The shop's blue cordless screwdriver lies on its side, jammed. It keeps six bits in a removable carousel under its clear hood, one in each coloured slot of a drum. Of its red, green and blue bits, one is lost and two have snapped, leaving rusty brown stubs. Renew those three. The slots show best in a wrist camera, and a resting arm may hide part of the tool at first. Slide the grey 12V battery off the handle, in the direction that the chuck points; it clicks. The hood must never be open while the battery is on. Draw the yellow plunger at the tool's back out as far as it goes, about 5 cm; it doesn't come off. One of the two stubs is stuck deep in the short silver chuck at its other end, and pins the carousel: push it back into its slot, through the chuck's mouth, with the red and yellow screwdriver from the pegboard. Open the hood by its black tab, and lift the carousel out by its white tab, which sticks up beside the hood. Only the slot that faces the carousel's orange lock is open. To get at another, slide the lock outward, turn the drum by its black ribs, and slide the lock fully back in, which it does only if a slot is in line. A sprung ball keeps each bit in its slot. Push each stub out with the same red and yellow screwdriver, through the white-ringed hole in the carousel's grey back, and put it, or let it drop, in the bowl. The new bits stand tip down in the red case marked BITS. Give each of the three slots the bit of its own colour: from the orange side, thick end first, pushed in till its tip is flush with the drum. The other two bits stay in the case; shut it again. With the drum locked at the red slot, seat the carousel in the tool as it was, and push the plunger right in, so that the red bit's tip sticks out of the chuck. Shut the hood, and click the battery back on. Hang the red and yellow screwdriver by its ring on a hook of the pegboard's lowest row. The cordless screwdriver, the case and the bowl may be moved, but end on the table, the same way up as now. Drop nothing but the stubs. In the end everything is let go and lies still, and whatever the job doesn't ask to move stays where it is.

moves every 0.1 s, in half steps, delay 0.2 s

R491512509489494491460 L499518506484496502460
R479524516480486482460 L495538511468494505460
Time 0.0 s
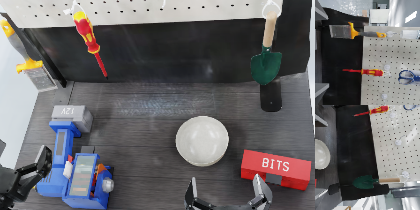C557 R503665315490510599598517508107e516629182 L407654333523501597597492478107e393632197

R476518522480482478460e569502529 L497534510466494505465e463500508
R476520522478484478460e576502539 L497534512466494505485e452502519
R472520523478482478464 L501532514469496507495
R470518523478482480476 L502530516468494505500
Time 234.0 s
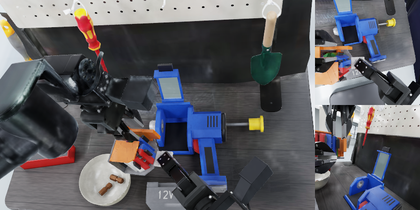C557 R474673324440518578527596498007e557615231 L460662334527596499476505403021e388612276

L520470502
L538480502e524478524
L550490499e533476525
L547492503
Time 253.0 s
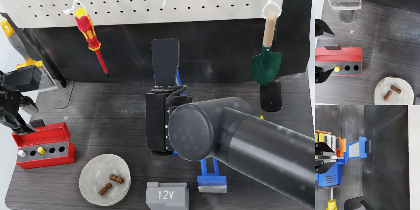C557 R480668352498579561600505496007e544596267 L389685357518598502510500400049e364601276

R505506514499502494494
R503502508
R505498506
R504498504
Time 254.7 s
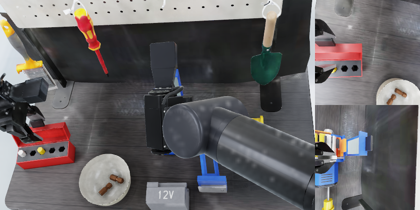C557 R482675355503579561600500495007e538599268 L389693354518598502509501400050e366604275

R504558498 L503486468
R504558498 L504484461
R504534498 L505490453
R502512498 L507498445
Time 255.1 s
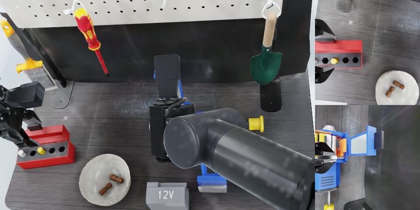C557 R482685355503579561600500496007e535602268 L390689348518598502509501400050e359604270

L506512443
L504522443
L504532457
L501540472
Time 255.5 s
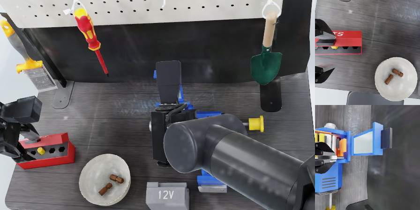C557 R482687355503580560600500495007e534603268 L391690338518598503509501400050e353605264

L503530486
L503520490
L502514496
L502514496
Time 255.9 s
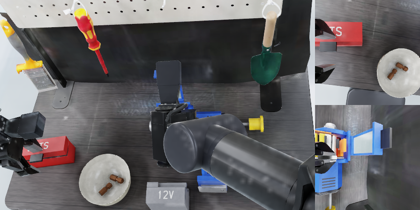C557 R482687355503580561600500495007e534603268 L391696335518598502509501400050e352607262

L502514496
L504512496
L503494490
L503478486
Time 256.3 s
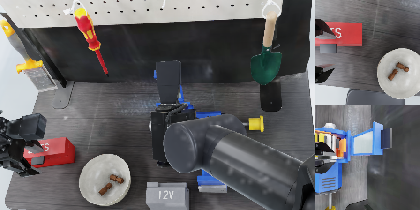C557 R482687355503580561600500495007e534603268 L391697335519598503509501400050e352607261

L501470488
L500482496
L500486496
L501484494
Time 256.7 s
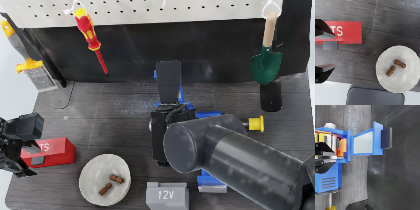C557 R482687355503580561600499495007e534603268 L391693333518598502509501400050e350605260

L500482496
L500484496
L500486498
L502486498
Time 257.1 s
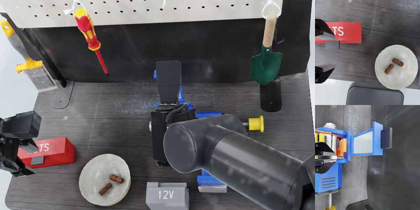C557 R482687355503580561600499495007e534603268 L391689332518598502509500400050e349604260

L500484496
L500490498
Le504506498
hold
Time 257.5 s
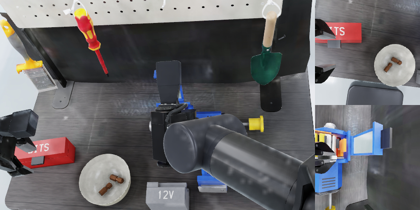C557 R482687355503580561600499495007e534603268 L391687332518598502509500400050e348604259

hold
hold
hold
hold
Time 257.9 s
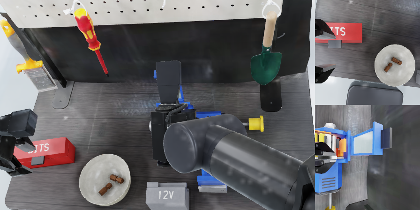C557 R482687355503579561600499495007e534603268 L391687332518598502509500400050e348604259

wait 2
R500504498
R500508498502498502494
R500514496
R499520494
R499516494
R499510492
R497508490
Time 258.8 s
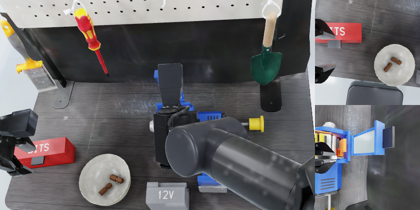C557 R482689355502579562600500496007e533604267 L391687332518598502509500400050e348604259

R497510492
R498512496
R498510496
R498506496
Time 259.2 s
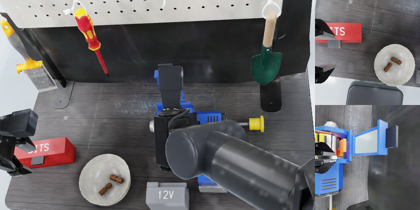C557 R482690355503579562600500496007e533605267 L391687332518598502509500400050e348604259

R498504496
R498504496
R498504496
R498504496
R498504496
R498502496
R498502496
R498502496
R498504496
R498504496
R498502496
R498502498500500500522
R498502500500500500522
R498502500500500500517
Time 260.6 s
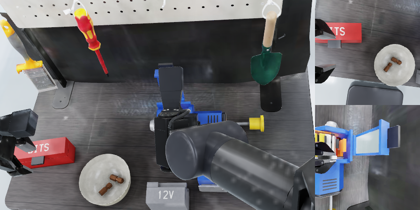C557 R482690355503578562600500496010e533605267 L391687332518598502509500400050e348604259

R500502498498500500505
R498478484
R499454472
R501444472500496498473
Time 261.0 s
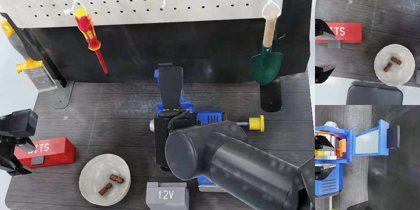C557 R482689354503579562600500496027e535604267 L391687332518598502509500400050e348604259

R505446471500494496473
R522470484501484488484
R538492498502474480500
R548502501501474474500
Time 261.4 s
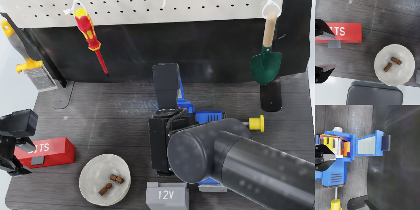C557 R484679349502578562600496502000e542600266 L391687332518598502509500400050e348604259

R546502501499474474500
R544502500499472474500
R548502501501472474500
R548504499499472474500
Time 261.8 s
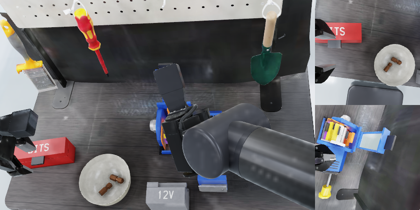C557 R493679350504577564595477522000e547595267 L391687332518598502509500400050e348604259

R548506499499472474500
R548508501501472474500e514488497
R548512499501474474500e514492495
R546516495499476474500
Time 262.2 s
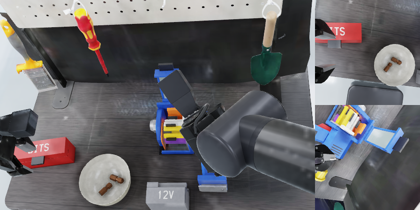C557 R502680350504575566582460541000e550590267 L391687332518598502509500400050e348604259

R546518497499474474500
R548520499499472474500
R552524497499474472500
R554530497499474472500
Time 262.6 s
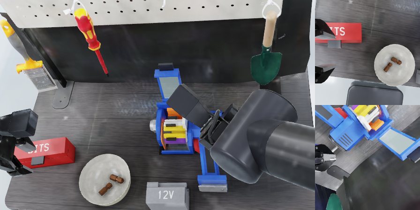C557 R511683351504574568563446555000e551588267 L391687332518598502509500400050e348604259

R552534499499474474500
R552534499499474474500
R548534499499474474500
R544532498500476476500
